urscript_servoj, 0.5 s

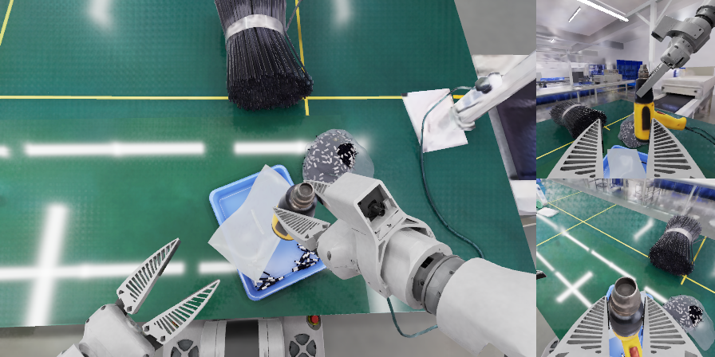R joints 81 -61 -145 -125 121 -35 -12, 545 -104 359, 52 41 -75, 62 -78 0, 59. L joints 113 58 -17 -145 -52 8 -8, 449 61 334, 71 -70 -9, -70 -71 0, 79. Camera 423 -32 834, 32 -6 -95, -4 -100 5
servoj([1.4076, -1.0583, -2.5393, -2.1876, 2.1080, -0.6045, -0.2026]) # right
rq_move(130) # right
servoj([1.9735, 1.0117, -0.3027, -2.5285, -0.9079, 0.1356, -0.1355]) # left
rq_move(87) # left

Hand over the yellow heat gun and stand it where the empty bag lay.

servoj([1.2983, -0.9553, -2.3972, -2.1923, 2.1824, -0.5610, -0.2542]) # right
rq_move(153) # right
rq_move(86) # left
